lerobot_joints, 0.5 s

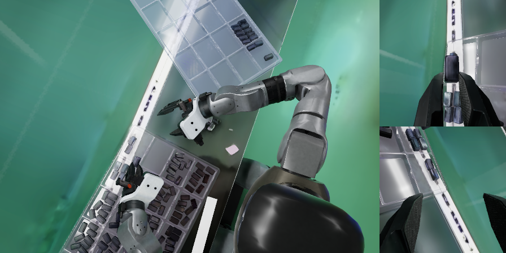R joints -2 -67 14 -32 18 17 13, 285 -137 135, 72 51 -48, 69 -45 56, 59. L joints -43 44 -41 -9 0 14 -37, 319 -7 122, 41 -75 -52, -81 -3 -59, 13. Camera 169 2 881, 8 -20 -98, -93 -36 0
{"right_j1.pos": -1.7, "right_j2.pos": -67.2, "right_j3.pos": 13.9, "right_j4.pos": -31.9, "right_j5.pos": 18.1, "right_j6.pos": 16.7, "right_j7.pos": 13.5, "right_grip.pos": 72, "left_j1.pos": -43.2, "left_j2.pos": 43.5, "left_j3.pos": -41.0, "left_j4.pos": -8.7, "left_j5.pos": 0.3, "left_j6.pos": 14.0, "left_j7.pos": -37.5, "left_grip.pos": 16}

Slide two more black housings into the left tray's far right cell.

{"right_j1.pos": 8.4, "right_j2.pos": -61.3, "right_j3.pos": 2.0, "right_j4.pos": -36.4, "right_j5.pos": 32.9, "right_j6.pos": 28.7, "right_j7.pos": 3.4, "right_grip.pos": 73, "left_j1.pos": -36.4, "left_j2.pos": 39.8, "left_j3.pos": -34.9, "left_j4.pos": -8.4, "left_j5.pos": -7.3, "left_j6.pos": 22.4, "left_j7.pos": -31.8, "left_grip.pos": 0}
